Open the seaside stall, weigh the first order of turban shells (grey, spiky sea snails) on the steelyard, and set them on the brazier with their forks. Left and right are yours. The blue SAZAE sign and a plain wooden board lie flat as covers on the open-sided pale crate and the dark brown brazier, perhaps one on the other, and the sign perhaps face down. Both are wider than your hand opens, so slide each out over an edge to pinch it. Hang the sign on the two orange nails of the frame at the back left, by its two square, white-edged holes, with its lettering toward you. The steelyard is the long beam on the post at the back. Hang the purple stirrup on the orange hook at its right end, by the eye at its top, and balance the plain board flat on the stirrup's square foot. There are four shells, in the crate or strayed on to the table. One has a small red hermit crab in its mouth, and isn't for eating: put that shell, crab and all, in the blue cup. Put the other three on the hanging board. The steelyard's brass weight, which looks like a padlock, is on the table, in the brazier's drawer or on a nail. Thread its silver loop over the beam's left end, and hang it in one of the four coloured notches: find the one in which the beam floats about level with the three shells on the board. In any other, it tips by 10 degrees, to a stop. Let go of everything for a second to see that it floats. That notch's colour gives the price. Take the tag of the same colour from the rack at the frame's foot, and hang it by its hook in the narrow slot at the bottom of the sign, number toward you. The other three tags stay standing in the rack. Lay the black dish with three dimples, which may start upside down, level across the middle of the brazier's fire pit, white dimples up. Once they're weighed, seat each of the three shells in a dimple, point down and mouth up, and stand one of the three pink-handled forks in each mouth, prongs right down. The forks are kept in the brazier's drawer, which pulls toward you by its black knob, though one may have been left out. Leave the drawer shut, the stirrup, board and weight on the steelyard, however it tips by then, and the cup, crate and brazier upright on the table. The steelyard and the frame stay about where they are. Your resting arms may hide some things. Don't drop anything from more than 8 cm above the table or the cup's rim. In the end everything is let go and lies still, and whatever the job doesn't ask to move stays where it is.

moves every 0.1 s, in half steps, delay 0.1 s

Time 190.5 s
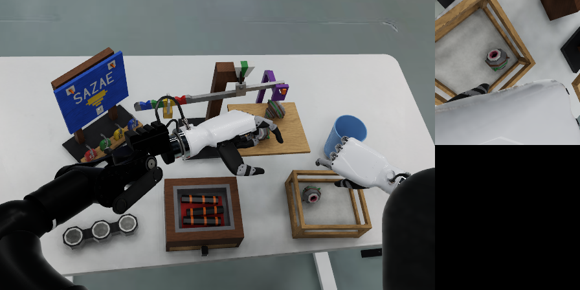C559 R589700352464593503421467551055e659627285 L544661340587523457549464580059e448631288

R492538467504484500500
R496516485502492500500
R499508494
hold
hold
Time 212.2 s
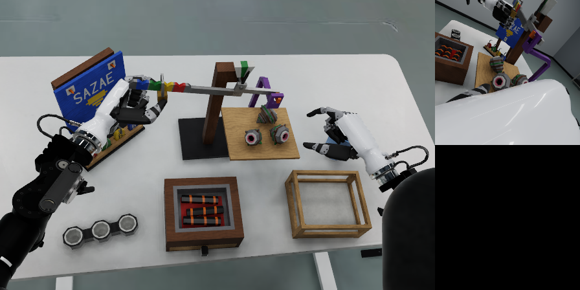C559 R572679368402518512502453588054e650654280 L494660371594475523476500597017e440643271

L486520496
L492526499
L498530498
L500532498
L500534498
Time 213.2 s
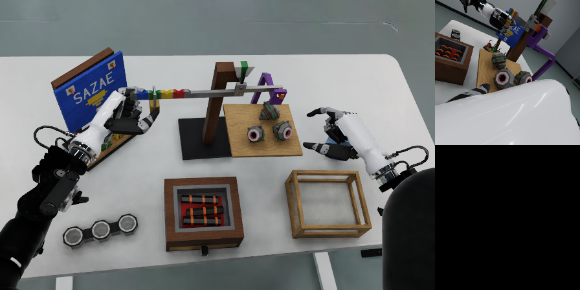C559 R572679368402518512502453588054e650654280 L491669371594475524475500597017e443646272

hold
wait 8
L500500500500500500523
L500500500500500500523
L500500500500500500515
hold
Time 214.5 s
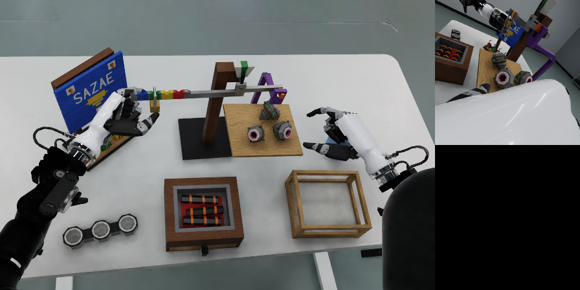C559 R572679368402518512502453588054e650654280 L491669371594475524475500597029e443646272

hold
hold
hold
L486502496
L471506492
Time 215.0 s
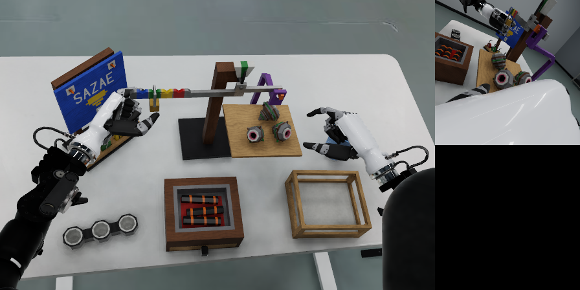C559 R572679368402518512502453588055e650654280 L491669371594475524476500597030e442646272

L449514490
L439516488
L451514492
L468510494
L486504496e503512492
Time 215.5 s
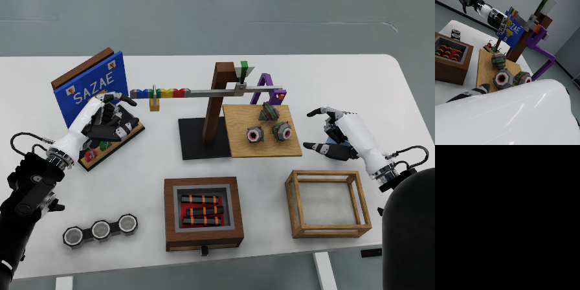C559 R572679368402518512502453588055e650654280 L481672368594475524476500597030e442646271

L494502499e503512492
L500508498
L502506498
hold
hold
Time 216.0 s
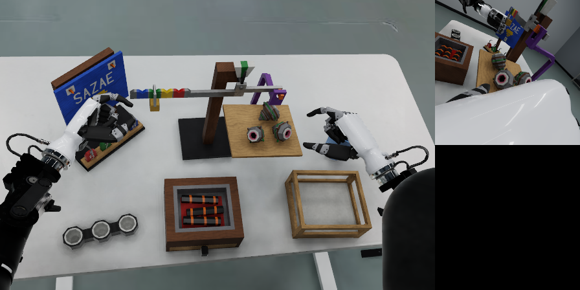C559 R572679368402518512502453588055e650654280 L479672368594475524475500597030e442647270

hold
hold
hold
hold
hold
hold
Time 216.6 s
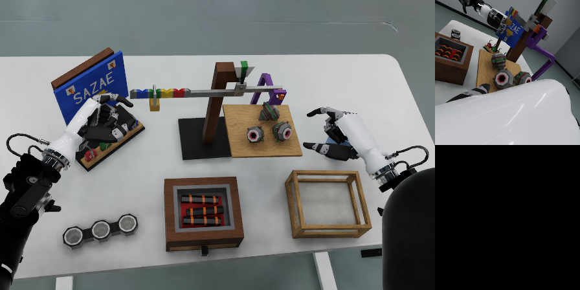C559 R572679368402518512502453588055e650654280 L479672368594475524475500597030e442648270

hold
hold
hold
hold
hold
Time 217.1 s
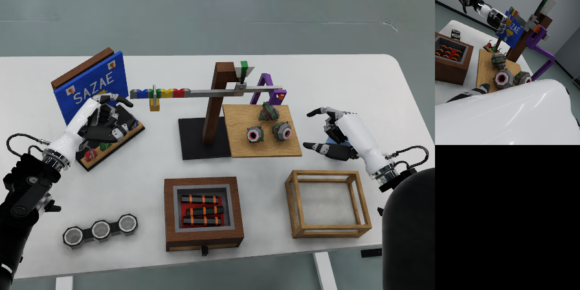C559 R572679368402518512502453588055e650654280 L479672368594475524475500597030e442648270

hold
hold
L498502500495498491500
L496502500492494481500
L493506495485488460500
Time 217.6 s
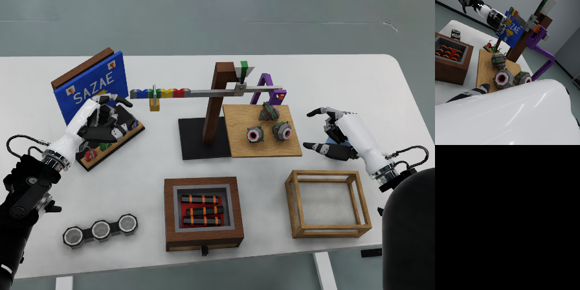C559 R572679368402518512502453588055e650654280 L478672368592470527473504596030e443649268

L489510493479482443500
L489518489474480432495
L492518487473480428495e520548452
L492520487471480426495e522546448
L492524485471478426500
